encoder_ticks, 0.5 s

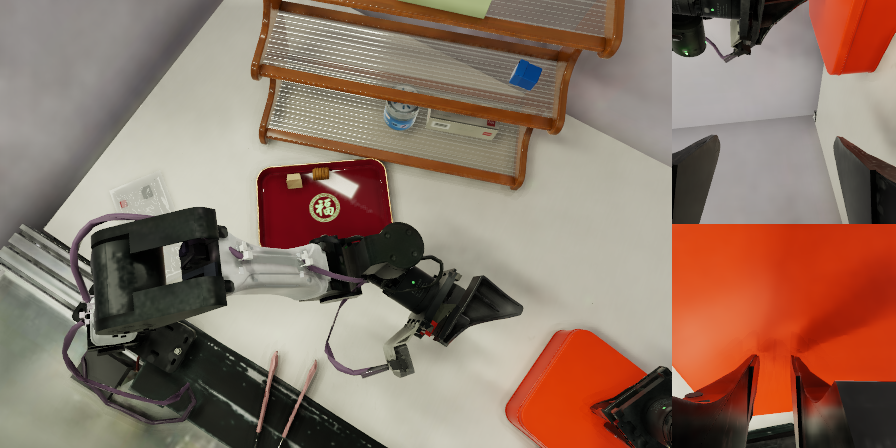R joints -17 90 63 -51 1 4, 266 -393 84, 20 -7 -98, -40 -92 -1, 22. L joints -53 120 63 46 44 99, 301 -169 151, -4 -99 -12, 2 12 -99, 86. Camera 150 -2 761, 23 14 -96, 51 -86 0
1849,3072,2760,1472,2055,2094,22,1447,3418,2764,2570,2544,3174,86

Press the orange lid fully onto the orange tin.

1848,3083,2736,1517,2055,2088,22,1447,3418,2764,2570,2544,3174,86
